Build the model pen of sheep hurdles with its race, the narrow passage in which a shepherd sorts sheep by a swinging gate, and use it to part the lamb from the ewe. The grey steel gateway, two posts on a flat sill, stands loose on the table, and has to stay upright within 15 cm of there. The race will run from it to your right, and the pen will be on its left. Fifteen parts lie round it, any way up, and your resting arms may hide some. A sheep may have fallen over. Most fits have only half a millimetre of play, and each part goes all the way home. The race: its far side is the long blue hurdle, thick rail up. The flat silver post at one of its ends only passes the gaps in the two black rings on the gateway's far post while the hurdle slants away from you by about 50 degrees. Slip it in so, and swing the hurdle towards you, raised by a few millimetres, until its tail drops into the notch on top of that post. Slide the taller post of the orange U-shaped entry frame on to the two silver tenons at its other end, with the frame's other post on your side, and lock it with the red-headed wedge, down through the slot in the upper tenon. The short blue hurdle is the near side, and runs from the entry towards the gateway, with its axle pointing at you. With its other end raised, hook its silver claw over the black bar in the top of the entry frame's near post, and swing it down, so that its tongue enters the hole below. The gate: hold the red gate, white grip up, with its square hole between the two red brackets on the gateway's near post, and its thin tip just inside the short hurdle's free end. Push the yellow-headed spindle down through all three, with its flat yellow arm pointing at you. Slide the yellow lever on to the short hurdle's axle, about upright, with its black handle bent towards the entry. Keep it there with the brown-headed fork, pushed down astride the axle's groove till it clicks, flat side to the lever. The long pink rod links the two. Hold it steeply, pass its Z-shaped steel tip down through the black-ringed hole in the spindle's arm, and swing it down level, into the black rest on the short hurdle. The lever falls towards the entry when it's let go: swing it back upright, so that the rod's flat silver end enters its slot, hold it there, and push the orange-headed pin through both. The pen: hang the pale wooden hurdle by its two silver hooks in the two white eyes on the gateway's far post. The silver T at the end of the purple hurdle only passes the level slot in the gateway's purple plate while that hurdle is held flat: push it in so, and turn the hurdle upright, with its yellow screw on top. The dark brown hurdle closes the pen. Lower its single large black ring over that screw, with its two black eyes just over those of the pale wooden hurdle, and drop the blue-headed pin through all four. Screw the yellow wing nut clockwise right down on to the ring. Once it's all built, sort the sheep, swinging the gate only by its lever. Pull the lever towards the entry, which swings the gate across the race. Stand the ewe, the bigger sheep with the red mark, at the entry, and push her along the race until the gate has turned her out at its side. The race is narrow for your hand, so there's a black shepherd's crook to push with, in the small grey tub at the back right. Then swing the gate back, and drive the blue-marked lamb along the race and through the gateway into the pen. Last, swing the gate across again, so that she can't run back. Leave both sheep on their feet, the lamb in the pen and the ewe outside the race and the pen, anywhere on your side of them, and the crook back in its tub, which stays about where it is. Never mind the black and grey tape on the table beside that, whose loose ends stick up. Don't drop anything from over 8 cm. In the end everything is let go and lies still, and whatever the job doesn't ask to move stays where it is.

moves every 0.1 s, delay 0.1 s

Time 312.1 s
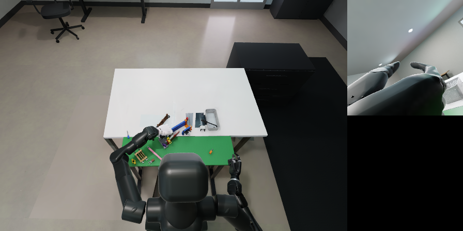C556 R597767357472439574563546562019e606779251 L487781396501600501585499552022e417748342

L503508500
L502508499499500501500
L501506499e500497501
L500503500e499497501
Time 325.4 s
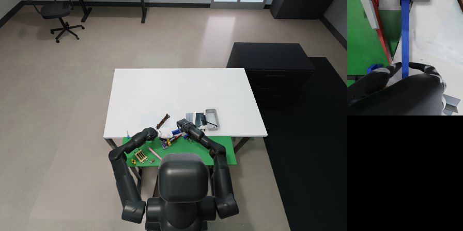C556 R510795418488599496465500594012e564749353 L488789393505600499592496538014e416743343

R501505487497507504494 L499500498500504500492e498485504
R501504487498507503494 L498500497500505501492
R502503488498507502494e487527484 L498500497500505501492
R501503488499507503494 L498500497500505500492
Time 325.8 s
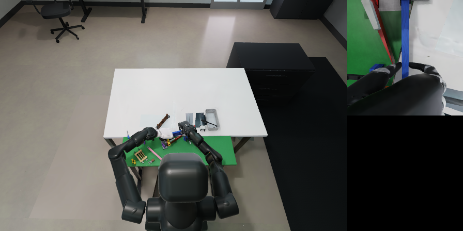C556 R512795414486599497475500597012e561762347 L488789393505600500594496533014e415739344

R501502489499506503494 L499500497500505500492
R502502488498506502494 L499500497500505500492e501479505
R502502489498505501494 L500500498500504500492e503469507
R500502490499505501494 L497500498500504502492
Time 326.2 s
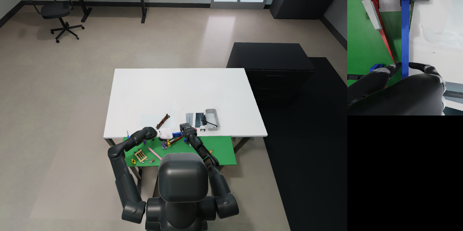C556 R513795411485599498484499599012e557769342 L487789392506600499596494527014e416735345

R500502491499504501494e488512490 L498499499500504502492
R500502493499503501494 L498499499500503501492
R499501497499500502494 L498499500501502502492
R500500501499498501494e490504496
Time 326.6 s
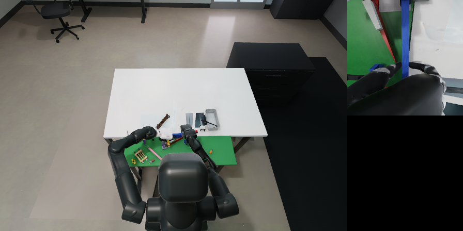C556 R514795409484599499489499599012e554773339 L487789391505600499597495524014e417726347

R500500503499497501494e488504496
R498500503499497501494
R498500501 Le503493501
Le503493501
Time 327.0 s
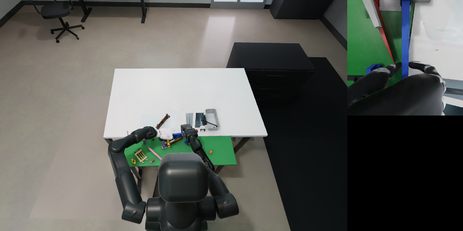C556 R515796410484599498486500599012e551773338 L487789391505600499597496523014e418725348

hold
hold
hold
R499500500500499500524 L500500500500500500523
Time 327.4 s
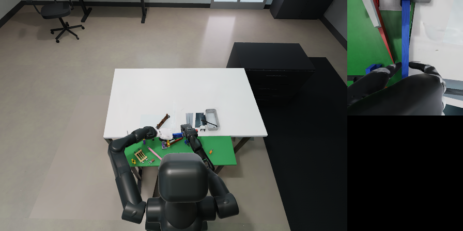C556 R515796410484599498486500599012e551773338 L487789391505600499597496523014e418723348

R499500499500500500524 L500500500500501500523
R499500499500500500514 L500500500500500500514
L502498500500500499505
hold
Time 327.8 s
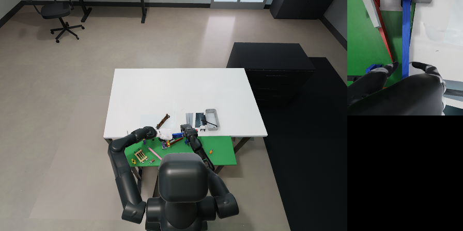C556 R514796410484599497485500599024e551773338 L487790391503600499597497523025e418723348

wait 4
R502491500 L500491499
R503482500 L499483498
R504477501 L499476501
R503474503e527476519 L499474503
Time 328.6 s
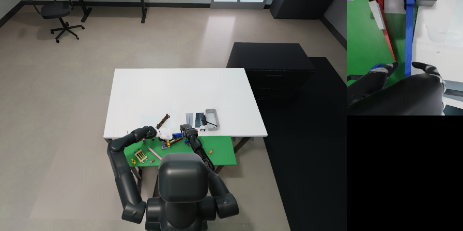C556 R514793409483599496485501599024e552772339 L487786390504600498597497523026e418721348

R505483504 L500482503
R509490505501501497500 L500491502e502489500
R504497502 L499498501e502493500
L499500500
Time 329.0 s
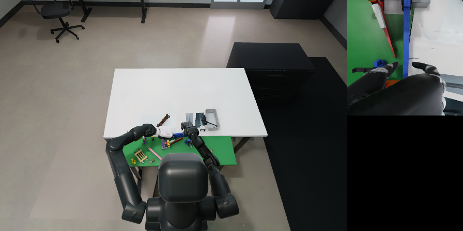C556 R515788410484599498485500599025e558767343 L487781391504600499597496524026e418717347

hold
hold
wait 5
R495495499503496498500 L493499498500496496500
R490491498506492497500 L486497496501493492500
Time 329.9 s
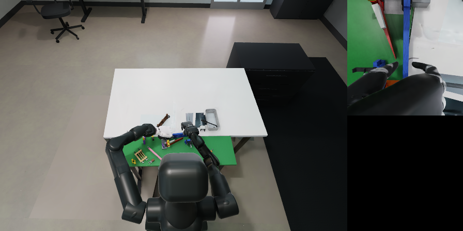C556 R515787410484599497485500599025e558767344 L487780391505600499597496523026e416716347

R485487498509488495500 L473496492501488489500
R484487498510487494500e487506496 L465497489500485487500
R479488496512484492500e484509494 L458497485500483483500
R471490492512481493500 L453497484500480481500
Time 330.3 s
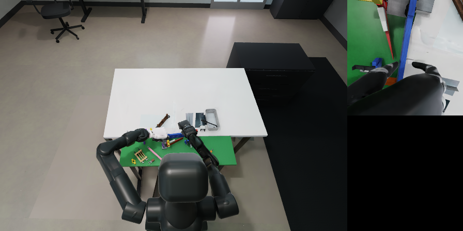C556 R511783410491599505472492596025e557767344 L481778388518598502592482534026e406717341

R470495490513480491500 L449499482500479481500
R474496492514480490500 L448500481499479481500
R475498493514479490500 L449500480499479481500
R475499493514479490500 L450501480499479482500
